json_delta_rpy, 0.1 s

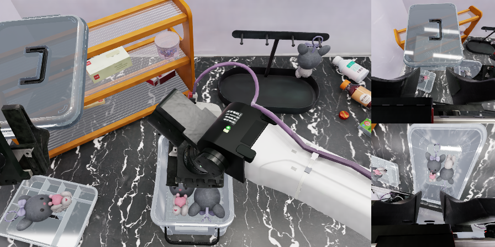R 230 34 166, 34 24 -91, 7 -97 -23, 49. L 218 275 351, 94 12 -32, 12 -99 -2, 69. Camera 4 0 705, 56 7 -83, 4 -100 -6

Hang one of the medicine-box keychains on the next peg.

{"right": {"position": {"x": 0.6, "y": 2.8, "z": -9.6}, "rotation": {"roll": 0.2, "pitch": -0.1, "yaw": 0.0}, "grip": 0.52}, "left": {"grip": 0.31}}
